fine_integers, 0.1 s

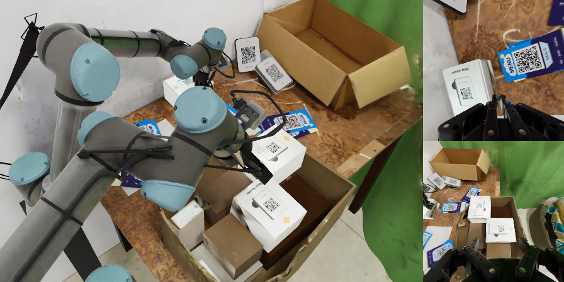R 379 -269 431, 47 2 -88, 2 -100 -1, 88. L 640 261 115, -1 30 -96, -25 -93 -28, 13. Camera -18 -615 1126, 41 50 -76, 77 -63 0
37854,-26942,43144,-30332,-302,-7493,8754,63957,26061,11542,-28219,3618,752,1262

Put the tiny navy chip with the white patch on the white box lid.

37854,-26943,43145,-30332,-301,-7493,8760,63967,29563,14363,-27129,4902,941,24
